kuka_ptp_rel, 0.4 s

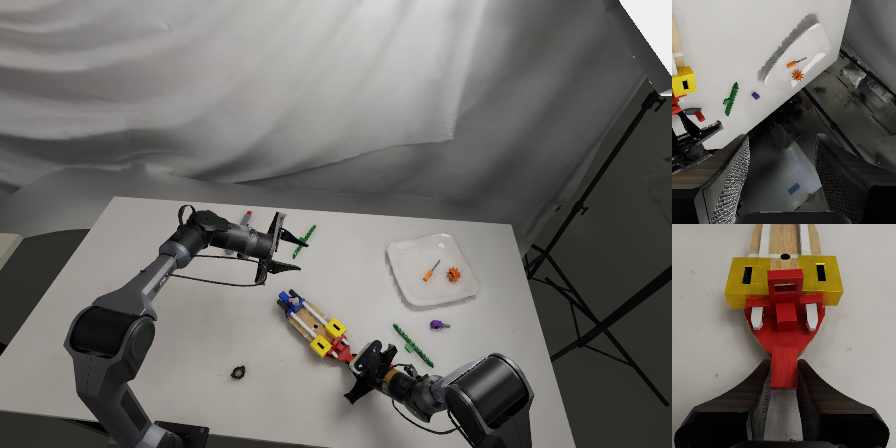R joints 36 103 -15 -18 -43 2, 229 -78 28, 48 60 -64, 78 -62 0, 18. L joints -6 106 -82 -63 64 -39, 390 73 236, 17 -84 -52, 77 -21 60, 50. Camera -70 -37 919, 64 3 -77, 9 -100 3

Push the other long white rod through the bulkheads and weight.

R: GRIP(4.2)
L: PTP_REL {A1 0.69, A2 -0.24, A3 -0.09, A4 -2.10, A5 -0.07, A6 -3.32}
L: GRIP(50.1)
